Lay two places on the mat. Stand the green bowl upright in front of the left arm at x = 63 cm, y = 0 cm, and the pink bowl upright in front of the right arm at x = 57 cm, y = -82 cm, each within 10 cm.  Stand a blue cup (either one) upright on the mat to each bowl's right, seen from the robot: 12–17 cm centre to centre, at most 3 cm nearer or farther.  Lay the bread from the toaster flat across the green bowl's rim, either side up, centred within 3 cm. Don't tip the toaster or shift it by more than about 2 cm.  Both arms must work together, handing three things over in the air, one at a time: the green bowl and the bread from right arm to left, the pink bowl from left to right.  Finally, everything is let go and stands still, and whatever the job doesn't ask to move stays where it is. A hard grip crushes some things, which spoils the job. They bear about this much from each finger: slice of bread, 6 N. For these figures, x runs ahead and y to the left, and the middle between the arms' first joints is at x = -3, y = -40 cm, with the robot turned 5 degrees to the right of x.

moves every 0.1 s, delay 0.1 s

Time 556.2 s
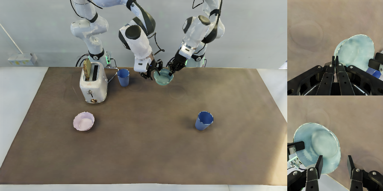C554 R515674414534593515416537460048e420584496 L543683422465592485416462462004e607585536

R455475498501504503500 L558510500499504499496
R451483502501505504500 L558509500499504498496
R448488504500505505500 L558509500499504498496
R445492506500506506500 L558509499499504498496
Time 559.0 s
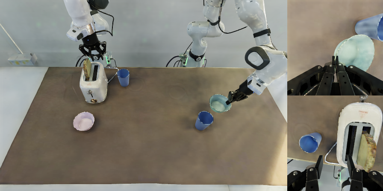C554 R435653423508600501401508488048e405585541 L621695378464593494408463487004e613587488

R455493511500503505500 L529519455501504501496
R460495510500503505500 L527521460501504501496
R463497510500503504500 L524524465501504501496
R466499509500502504500 L520528473501503501496
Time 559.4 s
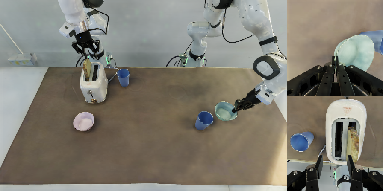C554 R425651425504600500400504492048e406586544 L628697365463593495408463490004e614593475

R468501509500502504500 L517530480
R470503509501501504500 L513530487
R472504509501501504500 L511528492
R475505508500501503500 L509526495
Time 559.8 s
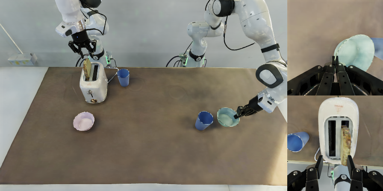C554 R421652426502600500400502493048e406587546 L630703361463593497407463491004e615597468

R478506507 L509524496
R480506506 L509522497
R481507505 L509522497
R481507504 L510522496
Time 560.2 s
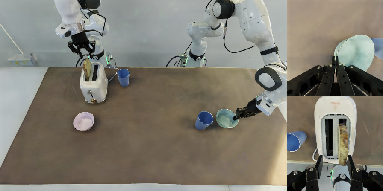C554 R420654427502600500400502494048e406587546 L630706361463593498408463491004e615599466

R482507503 L510523496
R482507503 L509523496
R483507503 L509524497
R483504503 L509521497
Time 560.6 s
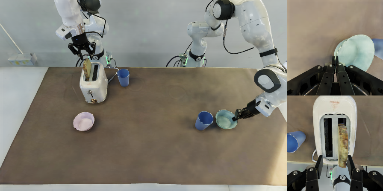C554 R419656427502600500400502494048e406587547 L630708360463593498408462491004e615599465

R483502503 L509518498
R483500502 L510516498
R483499502 L510514498
R483498502 L510514498
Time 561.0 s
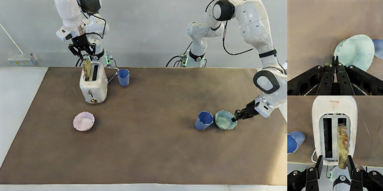C554 R419657427502600500400502494048e406587547 L630709360463593498408463491004e615600465

R483498503 L509514498
R486499503 L508513499
R491499503 L505510499
R496500502 L502505499
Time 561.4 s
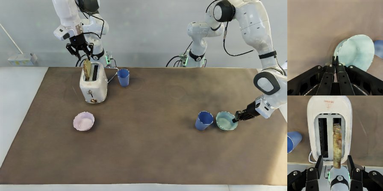C554 R415657427500600499400500494048e406588548 L632713360462593497408462492004e616601464

hold
L499497499
L499497499
L499498500
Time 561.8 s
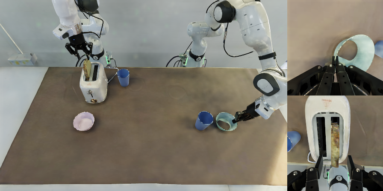C554 R415657428500600499400500494048e406588549 L632713360462593497408462492004e617601463

L500498501
hold
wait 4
R502506499 L500498501500500500540
R502513499 L500498501500500500540
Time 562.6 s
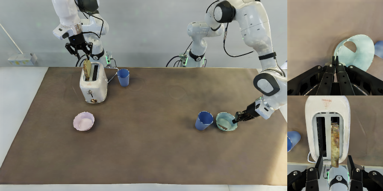C554 R415657428500600499400500494048e406588549 L632713360462593497408462492004e617601463

R501517499 L503491501500500500540
R501520499 L505485502501500500531
R501518498 L509475503501500500518
R502516498 L513468505501500500506
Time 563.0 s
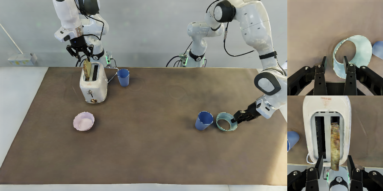C554 R415662428500600499400500494048e406588549 L633710359462592496408462493047e617600464

R502514498 L515462506
R502512498 L515460507
R502511497 L514460507503500498500
R502510497 L512463508504501497500
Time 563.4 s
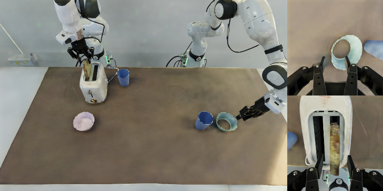C554 R414665428500600499400500494048e406588549 L635699359460592494409460493048e617598467

R502508497 L509474507504501497500
R503507497 L508479507504501497500
R503506497 L507484506504500497500
R503506497 L507486507504500497500
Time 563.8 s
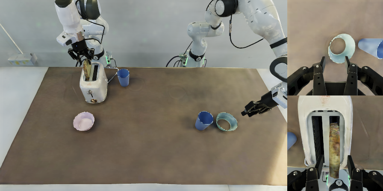C554 R414667428500600499400500494048e406588549 L637689359460592494409460493048e618597470

R503506497 L507487507504500497500
R503505497 L507491507504500497500
R503505497 L507492507504500497500
R503505497 L507493507504500497500
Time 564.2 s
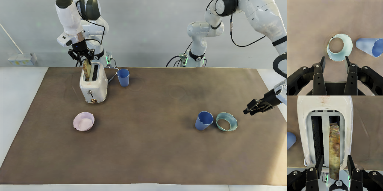C554 R414667428500600499400500494048e406588549 L637685359460592494409460493048e618596470

R503506497 L506493507504500497500
R503506497 L506492507504500497500
R503506497 L506493508503500497500
R503505497 L507496508503500497500
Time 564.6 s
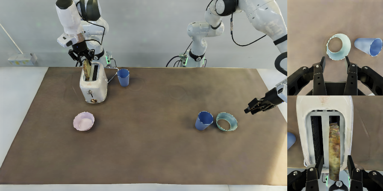C554 R414668428500600499400500494048e406588549 L637682358460592494409460493048e618596471

R503504497 L507499508504500497500
R503503496 L507501508504500497500
R503503496 L506502508504500497500
R503503497 L506502507504500497500
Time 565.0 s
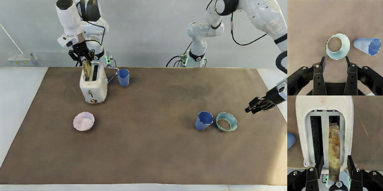C554 R414669428500600499400499494048e406588548 L637681359460592494409460493048e618596471

R503502498 L505501506503500498500
R503501498 L503500503
R502500499 L502500501
R501499499
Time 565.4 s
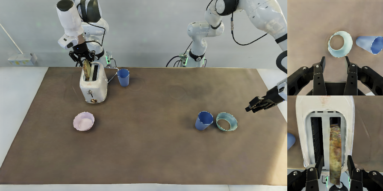C554 R415670427500600500400500493048e406588547 L639681360462593497408462492048e618596471

R501498500
R501498500
R501498500
R501498500
R501498500
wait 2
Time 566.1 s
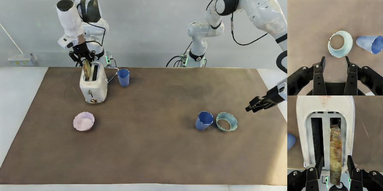C554 R415669427500600499400500493048e406587547 L638681361462593497408462492048e618596471

hold
hold
R501500501501500500465
R501500501501500500465
R501500501501500500466
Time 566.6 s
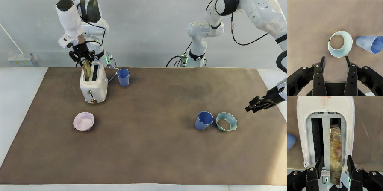C554 R415669427500600499400500493039e406587547 L638681361462593497408462492048e618596471

R501500501501500500482
hold
hold
hold
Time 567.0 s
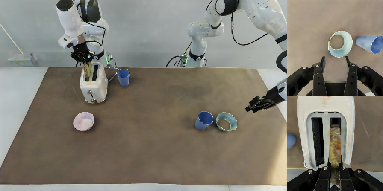C554 R415669427500600500400500493013e406587547 L638681361462593497408462492048e618596471

hold
hold
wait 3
R500492500
R500484500
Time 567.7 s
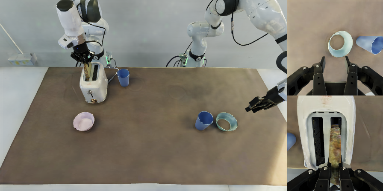C554 R415669427500600500400500493013e406587547 L638682360462593497408462492048e618596471

R500473500
R499464500
R499460500
R498458500
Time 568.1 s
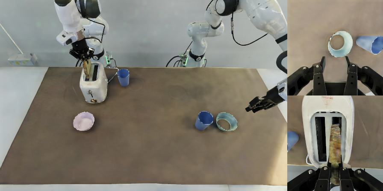C554 R416661427500600501400500493013e406587547 L638682360462593497408462492048e618596471

R497463500
R496468501
R495480501
R495489501
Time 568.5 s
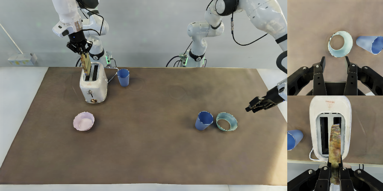C554 R416651427500600501400500493013e406587547 L638682360462593497408462492048e618596471

R495496501
R495499501
R495499501
R495499501
R495499501
R496499501
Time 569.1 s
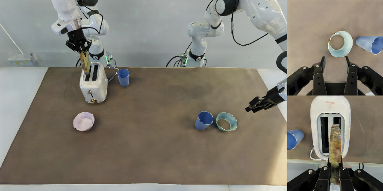C554 R416650427501600501400501493013e406587547 L638682360462593497408462492048e618596471

R497499501
R497499501
R497499501
R497499501
R497499501
R498499501
R498499501
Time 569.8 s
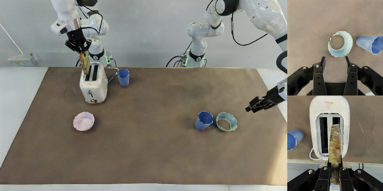C554 R415650427500600500400500493013e406587547 L639682360462593497408462492048e618596471

hold
hold
hold
hold
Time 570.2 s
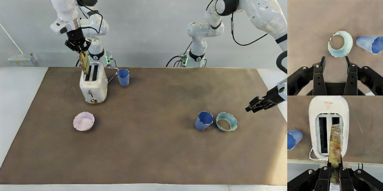C554 R415650427500600500400500493013e406587547 L639682360462593497408462492048e618596471

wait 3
L499509500
L497518500
L496531499
L494542499
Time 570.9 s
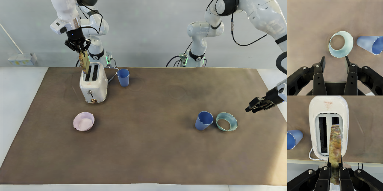C554 R415649427500600500400500494013e406587547 L639684360463593497408463491048e618597470

L491547499
L490547499
L489541499
L489535499
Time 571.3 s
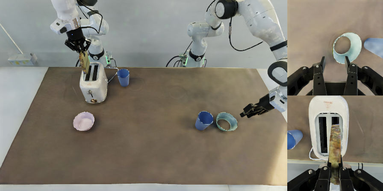C554 R415650427500600500400500494013e406587547 L638698360464593499407464491048e618599467

L489528499498501502500
L489524500497501501500
L489519500497501501500
L489517500497501502500
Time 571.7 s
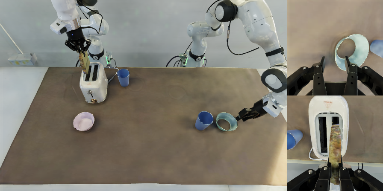C554 R415650427500600500400500494013e406587547 L636706359464593499407464491048e618601464

L489514500498501502500
L490513500
L491511500
L491511500
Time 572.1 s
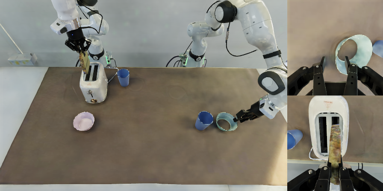C554 R415650427500600500400500493013e406587547 L635710359464593499407464491048e618602463

L491510500
L490510500
L490510500
L490510500
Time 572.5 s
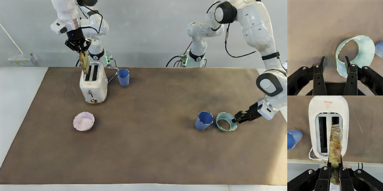C554 R415650427500600500400500493013e406587547 L634712359464593499407464491048e618602462

L491508500
L492506500
L493504500
L494502500
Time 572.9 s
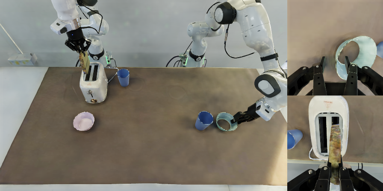C554 R415650427500600500400500493013e406587547 L633714359463593499407463491048e618603462

L495502501
L497500502
L499499502
L500497502
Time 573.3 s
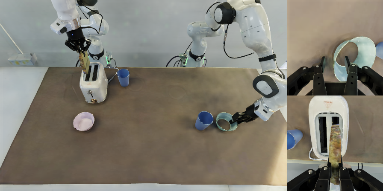C554 R415650427500600500400500493013e406587547 L632715359462593498408462492048e617603462

L501497502
L500497502
L500497502
L499497501
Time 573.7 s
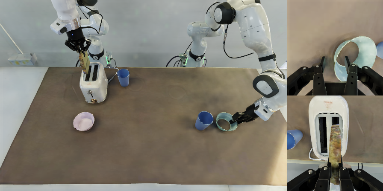C554 R415650427500600500400500493013e406587547 L632715359463593497408463492048e617603462

L499498501
hold
hold
hold
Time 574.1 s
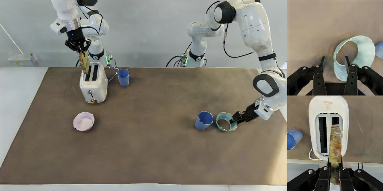C554 R415650427500600500400500493013e406587547 L632714359463593497408462492048e617602462

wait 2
L500500500500500500460
L500500500500500500460
L500500500500500500460
L500500500500500500470
